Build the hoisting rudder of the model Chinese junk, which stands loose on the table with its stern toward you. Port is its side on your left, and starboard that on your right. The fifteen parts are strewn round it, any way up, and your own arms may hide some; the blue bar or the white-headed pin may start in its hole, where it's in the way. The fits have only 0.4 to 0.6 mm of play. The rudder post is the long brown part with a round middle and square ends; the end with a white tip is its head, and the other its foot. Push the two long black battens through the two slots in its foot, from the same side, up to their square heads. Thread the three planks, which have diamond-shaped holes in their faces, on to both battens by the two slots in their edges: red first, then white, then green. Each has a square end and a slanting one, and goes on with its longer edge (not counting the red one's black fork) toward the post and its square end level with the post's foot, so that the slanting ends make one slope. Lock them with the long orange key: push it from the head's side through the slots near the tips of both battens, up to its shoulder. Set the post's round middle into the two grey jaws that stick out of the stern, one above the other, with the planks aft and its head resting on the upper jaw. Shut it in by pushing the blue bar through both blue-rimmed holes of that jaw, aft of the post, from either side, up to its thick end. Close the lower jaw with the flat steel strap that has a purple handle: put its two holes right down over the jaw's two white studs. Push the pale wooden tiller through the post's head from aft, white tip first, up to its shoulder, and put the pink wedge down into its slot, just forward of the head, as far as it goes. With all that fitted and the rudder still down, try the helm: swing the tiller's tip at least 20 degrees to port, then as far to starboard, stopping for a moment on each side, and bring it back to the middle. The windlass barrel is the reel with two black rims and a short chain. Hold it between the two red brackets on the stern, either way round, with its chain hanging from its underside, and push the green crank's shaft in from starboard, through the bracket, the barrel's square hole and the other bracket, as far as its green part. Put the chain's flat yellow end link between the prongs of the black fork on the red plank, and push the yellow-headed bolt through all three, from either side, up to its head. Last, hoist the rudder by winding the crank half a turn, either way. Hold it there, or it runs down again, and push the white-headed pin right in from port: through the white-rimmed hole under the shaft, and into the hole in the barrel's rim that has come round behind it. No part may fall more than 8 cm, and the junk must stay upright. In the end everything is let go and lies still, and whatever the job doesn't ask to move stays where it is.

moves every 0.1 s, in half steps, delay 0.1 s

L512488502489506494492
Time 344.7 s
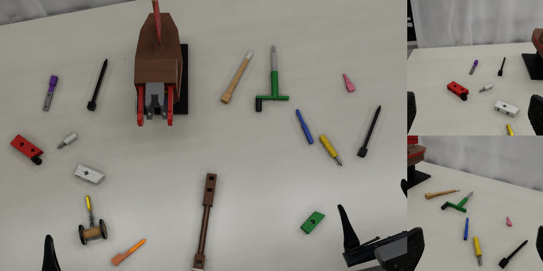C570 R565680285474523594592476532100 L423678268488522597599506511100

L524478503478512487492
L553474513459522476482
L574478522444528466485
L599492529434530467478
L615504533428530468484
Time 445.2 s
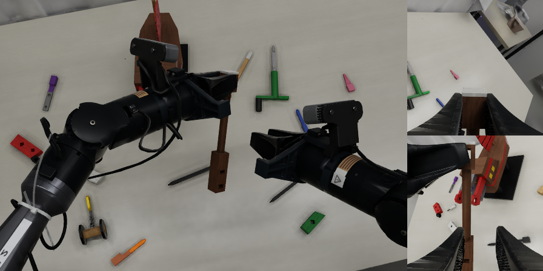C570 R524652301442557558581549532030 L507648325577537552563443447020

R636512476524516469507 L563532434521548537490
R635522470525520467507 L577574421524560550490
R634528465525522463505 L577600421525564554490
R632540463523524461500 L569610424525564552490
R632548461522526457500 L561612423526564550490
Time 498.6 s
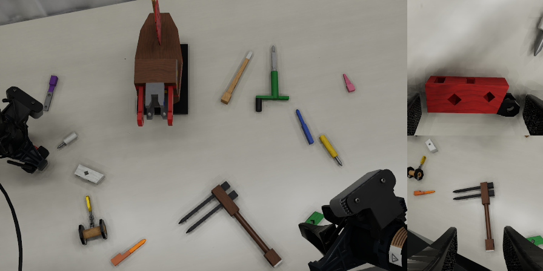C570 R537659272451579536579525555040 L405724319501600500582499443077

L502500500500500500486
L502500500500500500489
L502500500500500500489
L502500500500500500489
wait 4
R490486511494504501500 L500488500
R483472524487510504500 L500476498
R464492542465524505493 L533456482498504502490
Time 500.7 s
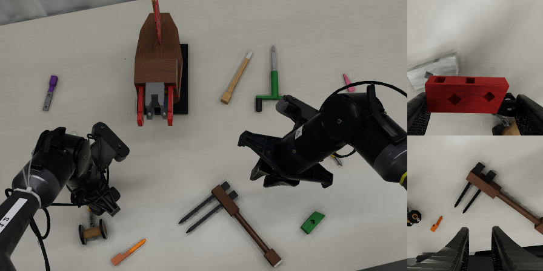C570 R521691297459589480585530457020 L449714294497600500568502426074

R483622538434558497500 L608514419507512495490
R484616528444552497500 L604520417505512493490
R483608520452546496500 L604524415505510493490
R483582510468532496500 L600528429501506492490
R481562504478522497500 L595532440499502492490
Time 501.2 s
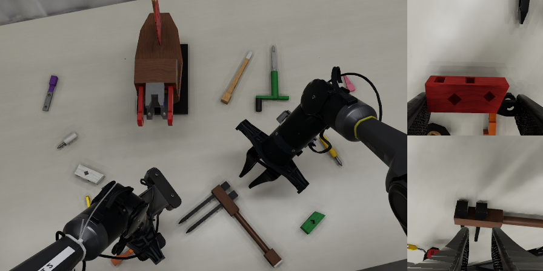C570 R518714301452579462565504424020 L470720276499600502558503419074

R488534502490512499500 L578528460495498493490
R492518501494506499500 L562524472495496495490
R494510499 L540512487496496497490
R496508497 L528500500
R496508497 L518496504
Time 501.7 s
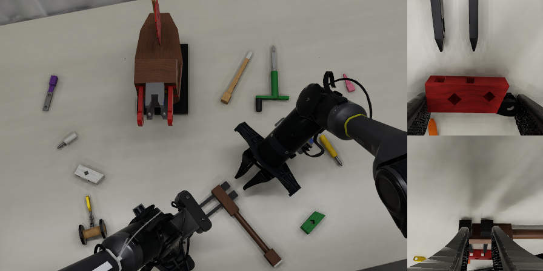C570 R517718302450578462562501421020 L480724270500600500558500419074

R496506497 L514496504
R496504497 L514496504
L512496504
L510496503
L506498501
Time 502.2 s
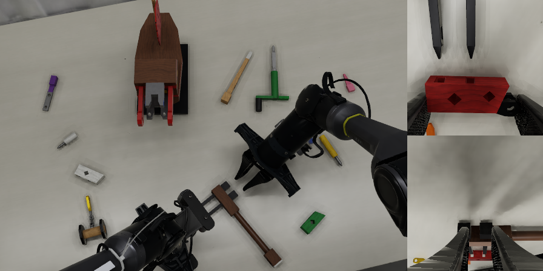C570 R517719302450578461561500421020 L481724271501600500559500419074

hold
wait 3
R498502500
R494504499
R490508499500498500500
R488512500500496500500
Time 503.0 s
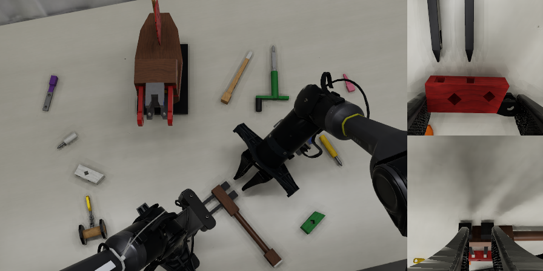C570 R516719302450578461561500421019 L482724271501600500559499419074

R488514498
R490514497
R492510497
R494510497
R495510495
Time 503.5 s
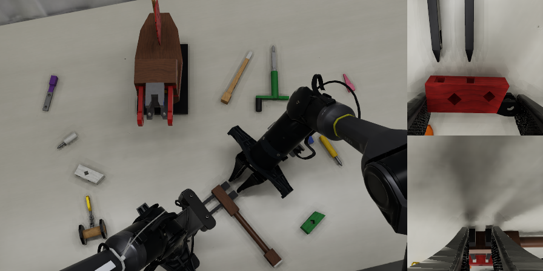C570 R514721301451578460562499421019 L482724271501600500559499419074

R495510495
R497508494
R499506494
R501504494
R503504494
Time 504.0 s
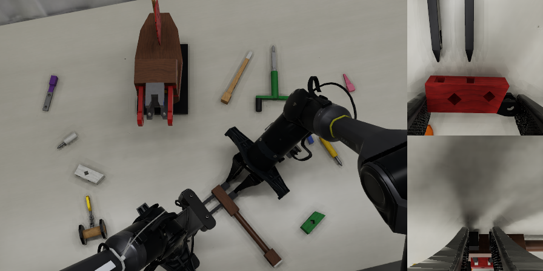C570 R513722301451578461562500421019 L482724271501600500559499419074

R503504494
R503504494
R503502494
R503502496
hold
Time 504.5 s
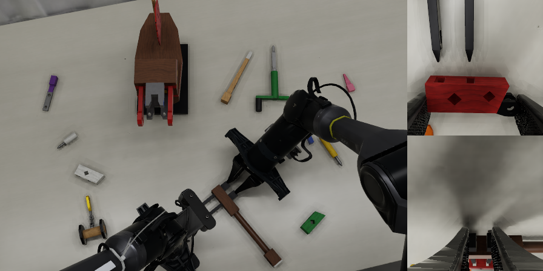C570 R513723300451578460562500422019 L482724271501600500559499419074

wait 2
L506498503500496498490
L509498507500494498490
L511498508500492500490
L511498508
L511498508
L504500503
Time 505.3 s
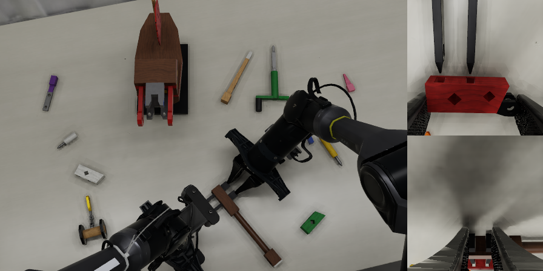C570 R513723300451578460562500422019 L484724273503600501562499422074

hold
hold
L496500497
hold
hold
hold
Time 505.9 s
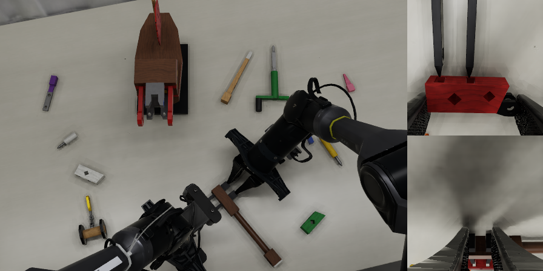C570 R513723300451578460562500422019 L484724273502600501562499422074

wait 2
L502500502
L503500504
L505500505
L505500505
L505500505
L505500507
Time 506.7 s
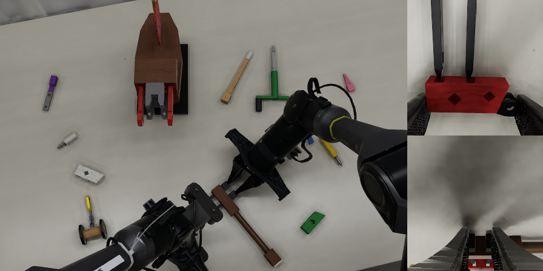C570 R513723300451578460562500422019 L485724273502600500562499422074

L507500507
L509500507
L511500510
L513500512
L513500512
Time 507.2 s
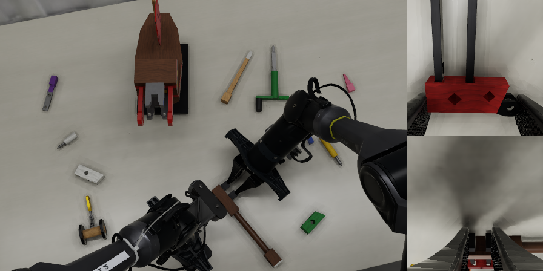C570 R513723300451578460562500422019 L487724275502600500563499422074

L507500507
L503500504
hold
hold
L505500505
L511498508
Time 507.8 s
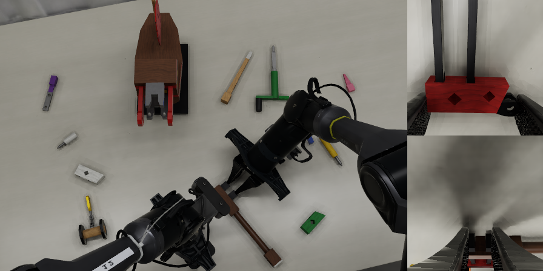C570 R513723300451578460562500422019 L488724276502600500563499422074

L509498507
L509500509
L511500510
L513500512
L513498512
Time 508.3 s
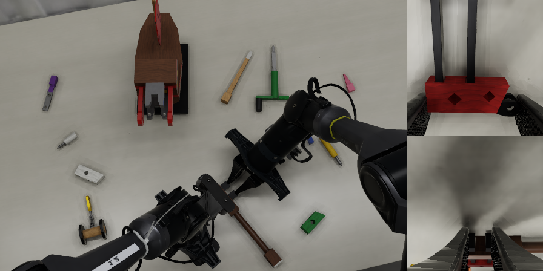C570 R513723300451578460562500422019 L491724278502600500563499422074

L513498512
L513498512
L513500512
L511500510
L511500510
